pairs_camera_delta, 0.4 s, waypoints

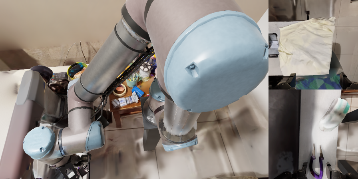R -234 306 687, 2 58 82, 99 -12 6, 40. L -197 474 139, -45 49 75, 8 86 -51, 87. Camera 765, -1 -49 -87

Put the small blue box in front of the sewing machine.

R: position x=+0 y=-6 z=-9 rotation rx=+0.0 ry=+0.3 rz=-0.1 grip=-1
